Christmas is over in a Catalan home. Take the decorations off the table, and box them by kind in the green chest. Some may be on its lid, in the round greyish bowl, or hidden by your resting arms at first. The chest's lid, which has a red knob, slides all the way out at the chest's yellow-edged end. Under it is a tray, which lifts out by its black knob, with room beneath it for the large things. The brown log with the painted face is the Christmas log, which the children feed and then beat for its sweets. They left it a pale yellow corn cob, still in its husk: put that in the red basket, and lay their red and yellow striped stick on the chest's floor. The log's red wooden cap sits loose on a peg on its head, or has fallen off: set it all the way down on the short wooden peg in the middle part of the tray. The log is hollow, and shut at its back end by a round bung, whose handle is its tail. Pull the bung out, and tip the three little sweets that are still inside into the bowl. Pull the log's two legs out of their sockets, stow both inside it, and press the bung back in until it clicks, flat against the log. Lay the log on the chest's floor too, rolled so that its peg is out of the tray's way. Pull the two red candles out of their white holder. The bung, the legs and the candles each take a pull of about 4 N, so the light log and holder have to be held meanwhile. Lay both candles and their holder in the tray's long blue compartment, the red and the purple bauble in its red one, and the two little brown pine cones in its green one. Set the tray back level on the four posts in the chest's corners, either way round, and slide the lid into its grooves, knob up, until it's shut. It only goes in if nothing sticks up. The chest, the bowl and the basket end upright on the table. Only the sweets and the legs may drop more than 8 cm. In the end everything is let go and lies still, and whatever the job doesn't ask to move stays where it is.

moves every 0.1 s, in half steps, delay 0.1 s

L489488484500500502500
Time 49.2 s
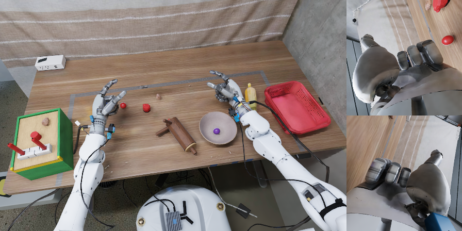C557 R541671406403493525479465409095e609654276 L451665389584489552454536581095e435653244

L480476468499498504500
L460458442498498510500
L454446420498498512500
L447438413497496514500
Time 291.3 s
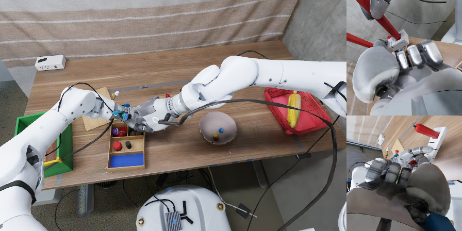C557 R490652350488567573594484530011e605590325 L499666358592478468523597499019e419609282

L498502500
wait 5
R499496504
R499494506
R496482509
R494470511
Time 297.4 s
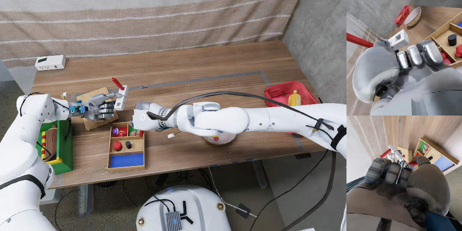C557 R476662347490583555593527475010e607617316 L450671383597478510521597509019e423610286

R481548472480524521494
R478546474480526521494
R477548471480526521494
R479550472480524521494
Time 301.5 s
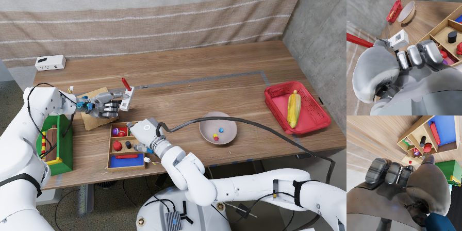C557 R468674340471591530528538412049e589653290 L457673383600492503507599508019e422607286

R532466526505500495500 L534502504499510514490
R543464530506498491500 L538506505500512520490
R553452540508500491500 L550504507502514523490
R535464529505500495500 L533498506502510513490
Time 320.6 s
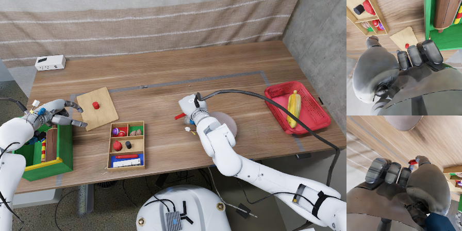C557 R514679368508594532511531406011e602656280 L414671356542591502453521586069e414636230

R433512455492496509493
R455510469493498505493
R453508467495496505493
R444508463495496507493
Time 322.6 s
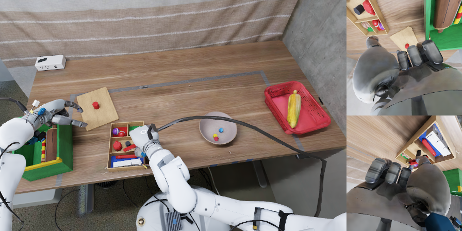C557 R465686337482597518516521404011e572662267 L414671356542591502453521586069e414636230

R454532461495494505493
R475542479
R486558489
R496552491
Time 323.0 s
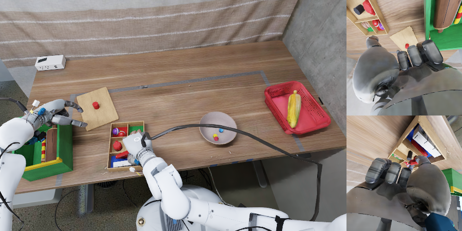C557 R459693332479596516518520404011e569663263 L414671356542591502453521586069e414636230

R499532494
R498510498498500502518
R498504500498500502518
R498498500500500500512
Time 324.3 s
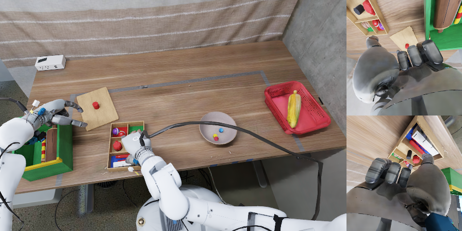C557 R459687331480597514518518403051e568662264 L414671356542591502453521586069e414636230

R495474503502500502511
R500498500500500500505
hold
hold
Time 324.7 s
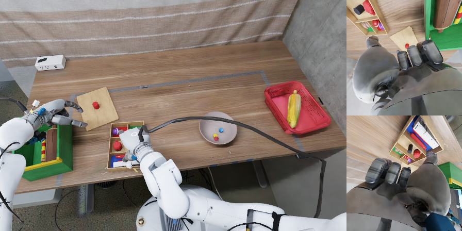C557 R458681331479597515518519403069e567662266 L414671356542591502453521586069e414636230

R502500502e502500500
R506508503494500501500e504502499
R511520506487500504500e511504496
R521530510480502507500e516506491
R528536513476502510500e523508486
R532536514471502513500e525508484
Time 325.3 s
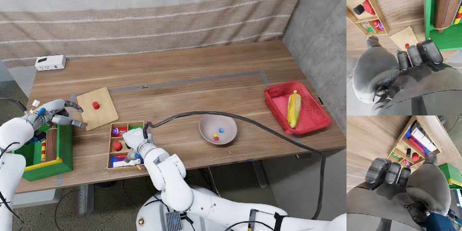C557 R460685331475597504518509402069e569662265 L414671356542591502453521586069e414636230

R539532518470504517500e530508481
R543524518470506521500e534508480
R549516519469506523500e537508478
R552504524473506527500e539506477
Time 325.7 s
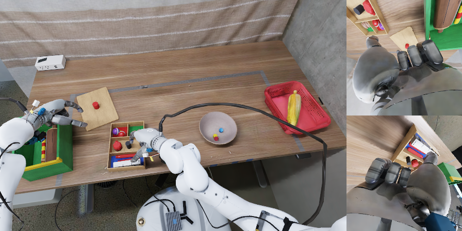C557 R466691332462591482518488402069e575664262 L414671356542591502453521586069e414636230

R558492529476508530500e542506473
R563482532478510530500e542504471
R567470535482512531500e544502472
R570460538488512532500e544502472
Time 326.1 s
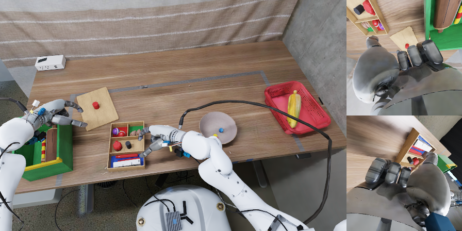C557 R474687336442575469519475405069e583665257 L414671356542591502453521586069e414636230

R573454536492512531500e544500472
R575450534495512528500e540498473
R571450532496510524500e535498476
R564452528498510522500e530496479
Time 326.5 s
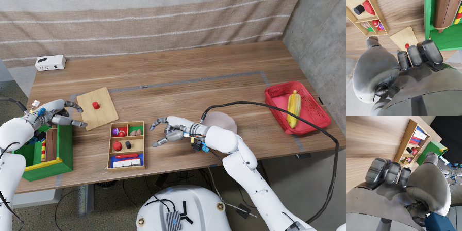C557 R487677341425558468519472406069e590665252 L414671356542591502453521586069e414636230

R556460525501510518500e526496480
R544470516502506513500e521496486
R529484509501504506500e512498492
R513494507e505500497
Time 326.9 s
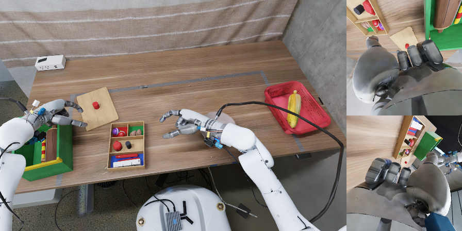C557 R496669345417548471518474405069e595664249 L414671356542591502453521586069e414636230

R506498503
hold
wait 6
L519508495504494501500
L540518491506490503500
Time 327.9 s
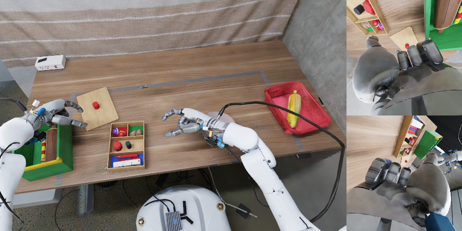C557 R497668345417548472517474405069e595664249 L414671356542591503452520585069e414637229

L564528485506488503500
L570530485507486503500
L578534484507486503500
L556526486504492501500
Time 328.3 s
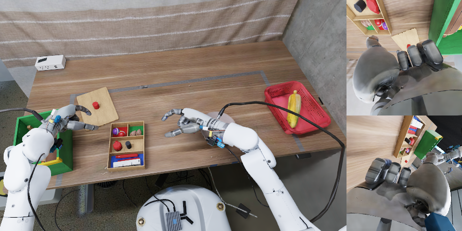C557 R497668345417548472517474405069e595664249 L424676354538592512442514581069e420642222

L557524486504492501500
L557526488505486505500
L582534485506486501500
L561524487504492501500
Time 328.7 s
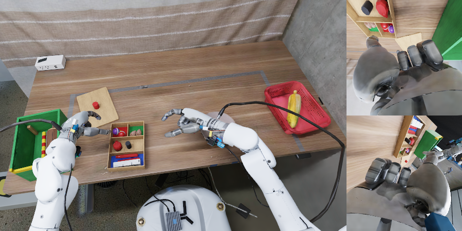C557 R497668345417548472517474405069e595664249 L435681352534592519435508575069e426648217

L557524486504492501500
L551522489506488503500
L563528487504492501500
L553524490504494501500
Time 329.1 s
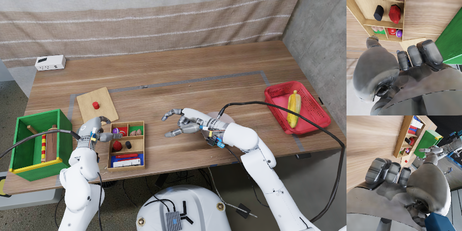C557 R497668345417548472517474405069e595664249 L445685351530592525429504570069e433652214

L540518491502494500500
L534514492502494498500
L527510495
L521510496502498500500
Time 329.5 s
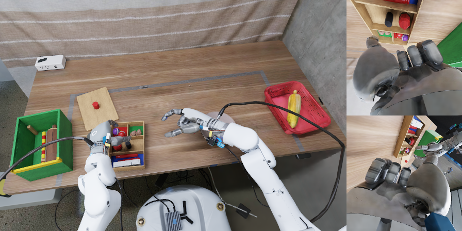C557 R497668345417548472517474405069e595664249 L452688349529591529426502567069e438655213

L515508497502496502500
L517508495
L519506497500496500500
L514504499
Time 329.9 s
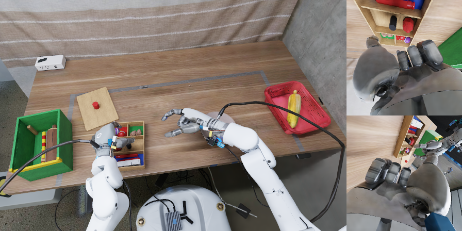C557 R497668345417548472517474405069e595664249 L454690348527592530424501565069e440656213

L512502500
L504500499
hold
hold
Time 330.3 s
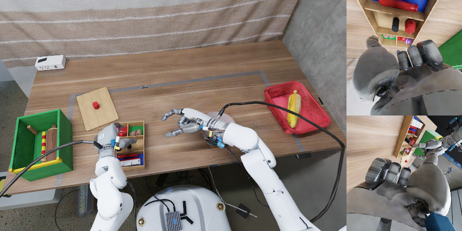C557 R497668345417548472517474405069e595664249 L456690348527592530424501565069e442657213

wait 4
L498510498502500500475
L495518493502500500475
L490536486498498500492
L486540487
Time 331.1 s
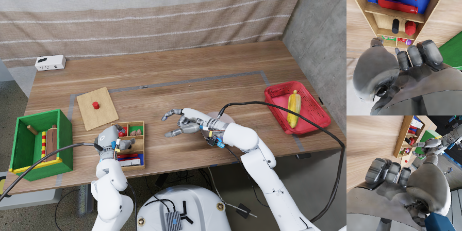C557 R497668345417548472517474405069e595664249 L456692348527591531424500565045e442657211

L490536488
L491528492
L493524495
L494522497
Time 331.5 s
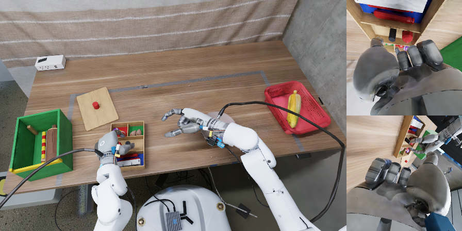C557 R497668345417548472517474405069e595664249 L455698346526591531423501564045e444657209

L494520497
L496516499
L496516499
L498516500
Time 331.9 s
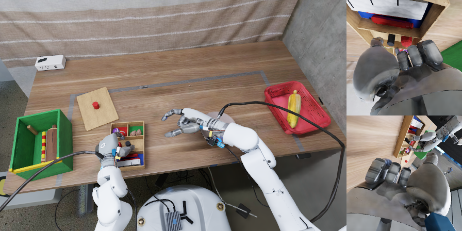C557 R497668345417548472517474405069e595664249 L454702345526591531423501564045e445657208

L498514500
L498508500498500500460
L498502500498500500460
L498500500500500500485
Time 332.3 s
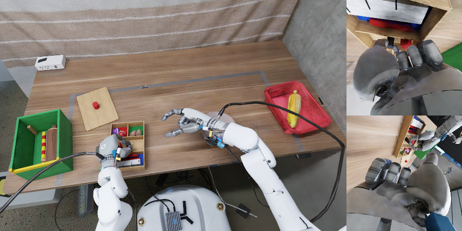C557 R497668345417548472517474405069e595664249 L454704345526592531423501564018e445657208

L500502500500500500485
L500502500500500500485
hold
hold
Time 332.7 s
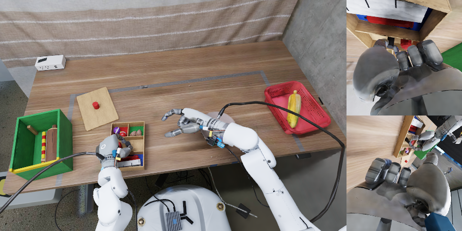C557 R497668345417548472517474405069e595664249 L454704345526592531423501564018e445657208

hold
hold
hold
hold
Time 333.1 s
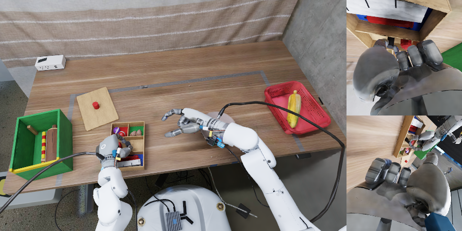C557 R497668345417548472517474405069e595664249 L454704345526592531423501564018e445657208

L500494500
L500486500
L500460500
L498436502
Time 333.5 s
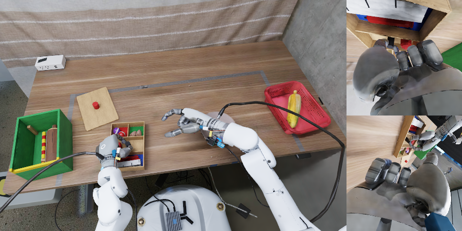C557 R497668345417548472517474405069e595664249 L454703345527592529423502564018e444657208

L499406508
L499394508
L498408510
L500432508
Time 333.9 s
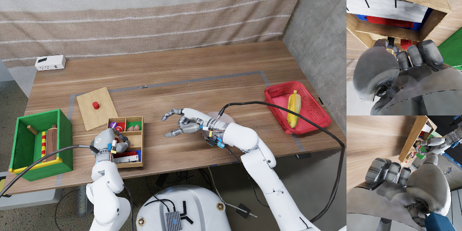C557 R497668345417548472517474405069e595664249 L454689344527592529423502563018e441656210

L501464504
L501480504
L502490502
L499490504
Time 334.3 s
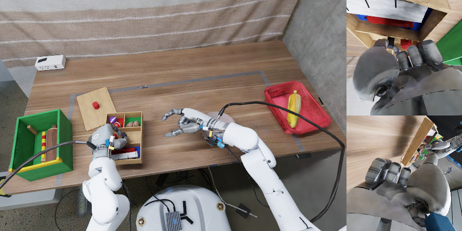C557 R497668345417548472517474405069e595664249 L454683345527592530423502564018e439655212

L499490504
L500492502
L500494502
hold
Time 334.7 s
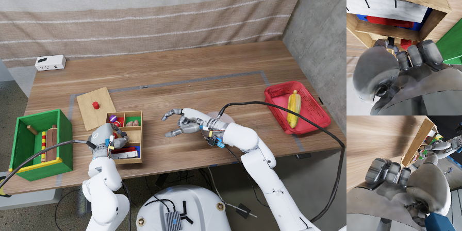C557 R497668345417548472517474405069e595664249 L454682345527592530423501564018e438655212

hold
hold
hold
hold
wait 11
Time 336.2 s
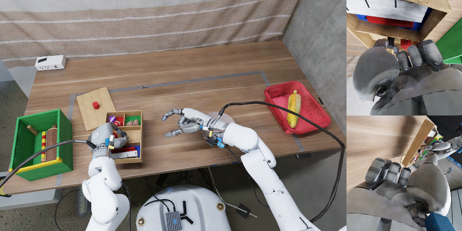C557 R497668345417548472517474405069e595664249 L454682345526592530423501564018e438655212

hold
hold
hold
hold
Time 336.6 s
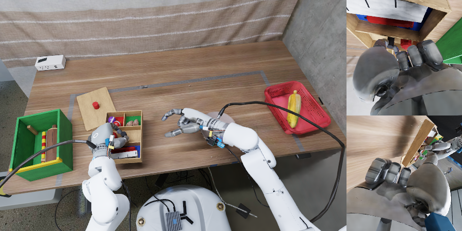C557 R497668345417548472517474405069e595664249 L454682345526592530423501564018e438655212

hold
hold
hold
hold
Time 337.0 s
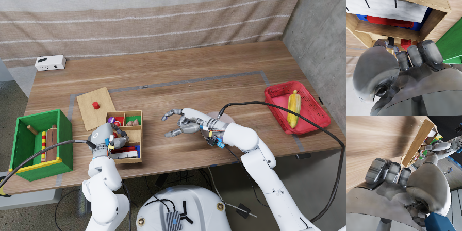C557 R497668345417548472517474405069e595664249 L454682345526592530423501564018e438655212

hold
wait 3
L480486498498498500490
L462472497
L427446501497496504490
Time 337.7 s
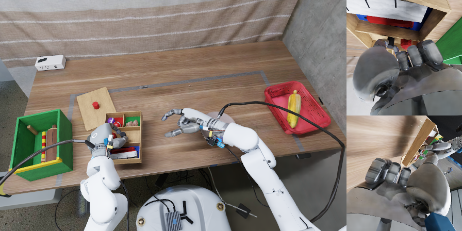C557 R497668345417548472517474405069e595664249 L452681345527592529423502564018e437654212

L405432498495494503490
L402438502497492504490
L412456502500492502490
L421472499
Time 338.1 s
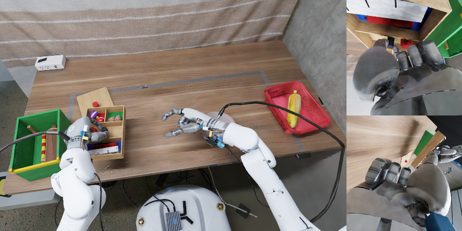C557 R497668345417548472517474405069e595664249 L437671344525593527421504561018e429649214

L443484498
L440486497500494502490
L434492496496494499490
L417488497498492500490
